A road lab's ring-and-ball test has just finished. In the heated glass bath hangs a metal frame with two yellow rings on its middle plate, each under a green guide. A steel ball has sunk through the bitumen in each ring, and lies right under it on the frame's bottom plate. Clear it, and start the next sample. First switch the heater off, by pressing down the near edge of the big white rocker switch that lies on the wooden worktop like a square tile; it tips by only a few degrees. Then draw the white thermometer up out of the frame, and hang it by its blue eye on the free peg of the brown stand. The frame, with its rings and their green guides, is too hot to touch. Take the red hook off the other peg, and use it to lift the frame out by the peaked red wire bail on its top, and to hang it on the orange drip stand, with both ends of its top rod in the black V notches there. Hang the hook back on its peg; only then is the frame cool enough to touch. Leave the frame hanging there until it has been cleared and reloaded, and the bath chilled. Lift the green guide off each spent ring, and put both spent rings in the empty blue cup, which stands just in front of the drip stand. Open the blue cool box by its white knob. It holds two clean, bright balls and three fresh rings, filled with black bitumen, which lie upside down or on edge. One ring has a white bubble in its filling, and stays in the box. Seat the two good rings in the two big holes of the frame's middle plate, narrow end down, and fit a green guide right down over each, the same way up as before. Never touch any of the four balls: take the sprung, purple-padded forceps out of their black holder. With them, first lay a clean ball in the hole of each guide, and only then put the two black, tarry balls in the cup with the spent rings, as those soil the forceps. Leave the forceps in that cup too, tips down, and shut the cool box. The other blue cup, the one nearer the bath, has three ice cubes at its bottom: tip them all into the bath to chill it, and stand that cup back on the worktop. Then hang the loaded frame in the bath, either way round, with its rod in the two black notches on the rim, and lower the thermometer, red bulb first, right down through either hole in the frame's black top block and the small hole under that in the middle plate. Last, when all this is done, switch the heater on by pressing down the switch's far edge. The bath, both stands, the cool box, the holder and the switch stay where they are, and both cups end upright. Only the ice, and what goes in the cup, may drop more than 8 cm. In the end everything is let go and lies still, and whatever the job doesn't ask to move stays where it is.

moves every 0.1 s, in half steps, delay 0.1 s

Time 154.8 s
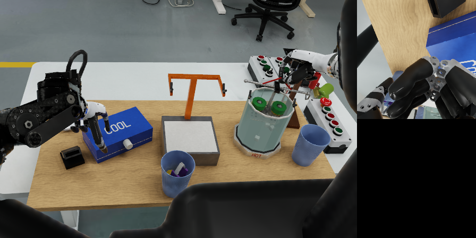C544 R573624418426566510505492599000e635556338 L467654385552585488491519598075e425593305

R503546496
R502536498
R503534496
R503524496498500500539
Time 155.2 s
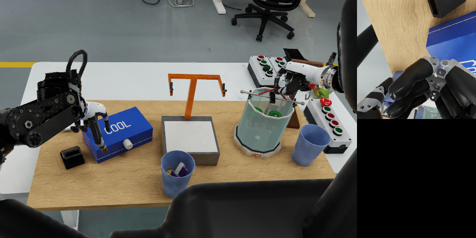C544 R573632418425566509505492600000e633559341 L467654385552585488491519598075e425593305

R505514497496500497539
R504508499498500498522
R504506499498500500505
R505506497
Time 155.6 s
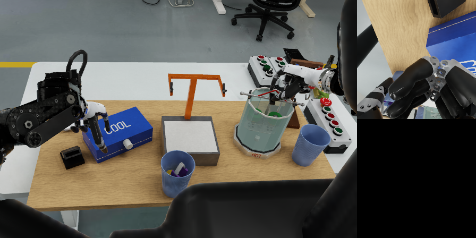C544 R573633418426566509504492600032e633560342 L467654385552585488491519598075e425593305

R505508497
R505506497
R503504496
hold
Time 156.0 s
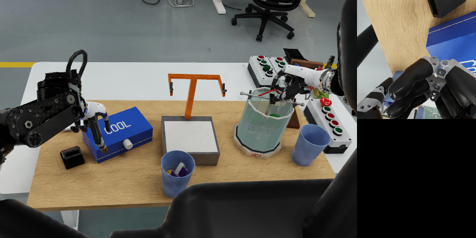C544 R573634418426566508505493600032e633560342 L467654385552585488491519598075e425593305

hold
hold
hold
hold
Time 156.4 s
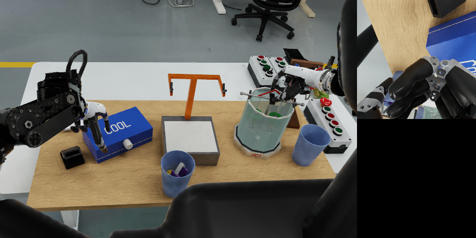C544 R573634418426566508505493600032e633560342 L467654385552585488491519598075e425593305

hold
hold
hold
R504478501
R506454499
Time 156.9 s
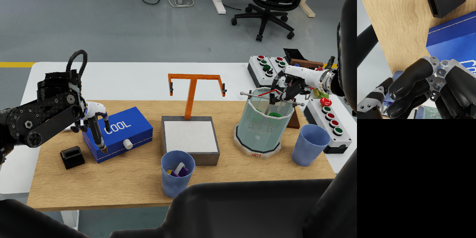C544 R574634417426567507505494600032e633559341 L467654385552585488491519598075e425593305

R516450513514482482500
R524460523523464466500
R532474535527458457505
R534480544530452451505
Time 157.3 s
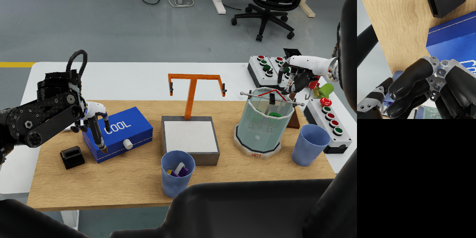C544 R579627421442581502480483597033e633556339 L467654385552585488491519598075e425593305

R533488550529452449506
R533490556529454447505
R529492557528454444505
R525494556526456444500e466512526
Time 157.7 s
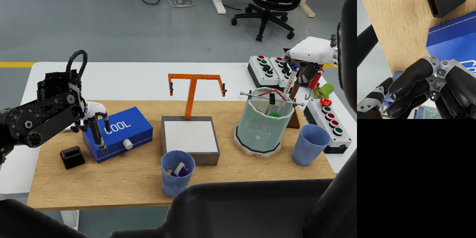C544 R588626431478597506440481578037e628555342 L467654385552585488491519598075e425593305

R520494553524456442505e464512525
R521496547522458441500
R511514535514472464500
R501532523505486485500
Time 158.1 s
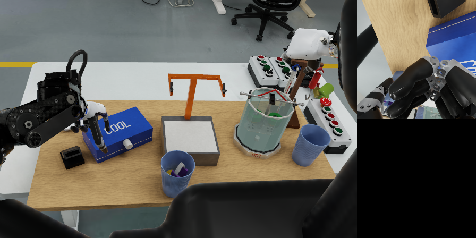C544 R593625440510598519419497558038e622557346 L467654385552585488491519598075e425593305

R504530509501496494500
R498512502
R496500501
R496500499
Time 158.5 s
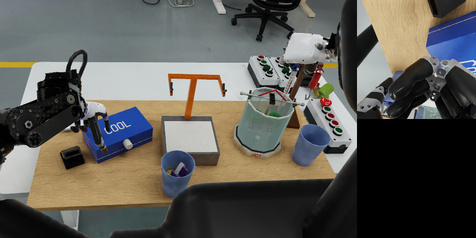C544 R594629442513597521417499556039e620560348 L467654385552585488491519598075e425593305

R496498499
R496498499
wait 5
R505520505500504500481
R511540508500510500481
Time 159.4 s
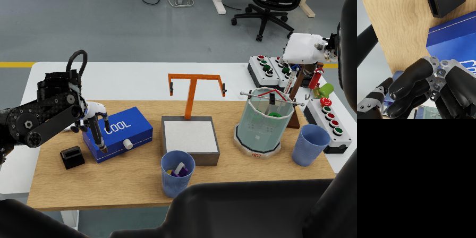C544 R593630443513597521417499556034e620560348 L467654385552585488491519598075e425593305

R507534504498508500469
R504516499498502498478
R502504500498500498491
R502504498498500500491
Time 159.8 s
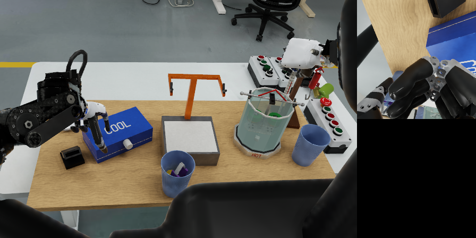C544 R594634443514597521419500558013e619562349 L467654385552585488491519598075e425593305

R502504498500502500491
R502502498
R502498498
hold
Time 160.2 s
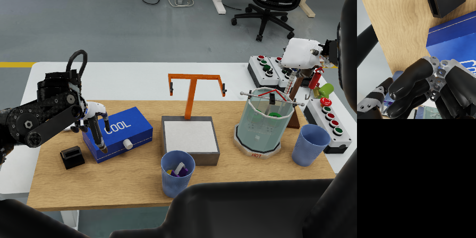C544 R594634443514597521419499559013e619562349 L467654385552585488491519598075e425593305

hold
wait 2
R501496494
R498494487
R499494494
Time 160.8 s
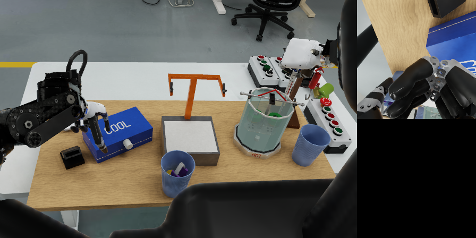C544 R594633442515597520419500559013e620561349 L467654385552585488491519598075e425593305

R498496500
hold
hold
R499496496
R498496489
